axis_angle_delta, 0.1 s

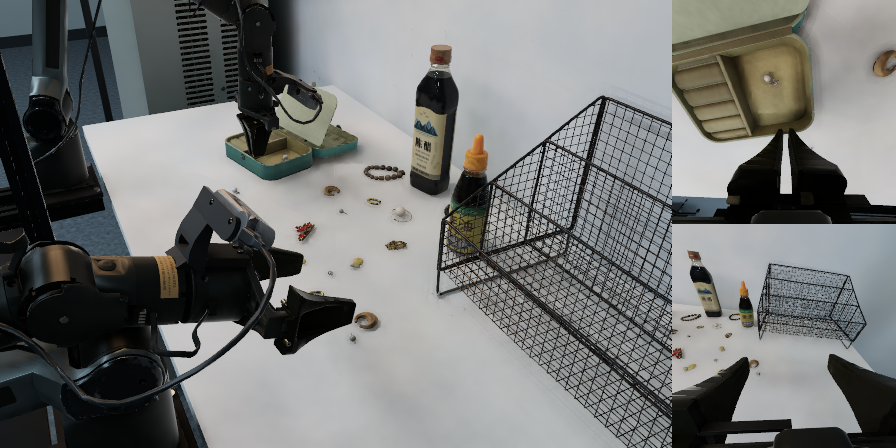R 181 -296 150, 95 -1 -30, 3 -99 13, 100. L 312 219 53, -5 1 -100, 4 -100 -1, 5. Camera -8 -715 507, 38 76 -53, 89 -45 0

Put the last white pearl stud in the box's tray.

right position: 0.0 0.0 0.0
left position: -0.3 -0.7 1.8; rotation: -0.03 -0.18 -0.98 10.5; gripper: 1.1
